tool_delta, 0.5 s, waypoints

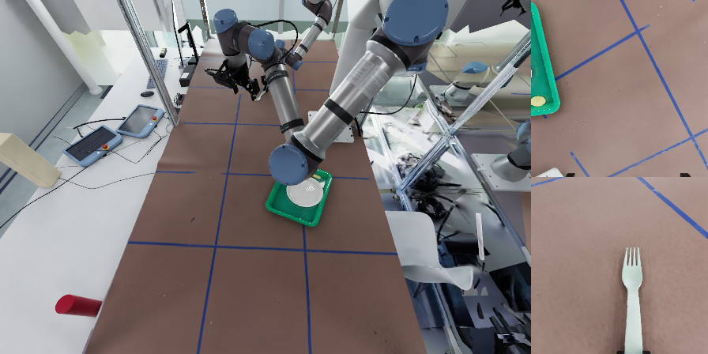R 2 986 1464, -31 84 -45, -83 -2 55, 18. L -86 589 833, 12 98 18, -84 0 54, 87. Camera 1007, 0 82 57, 100 0 0

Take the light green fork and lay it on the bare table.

R507500449500500500562 L500500500500500500501
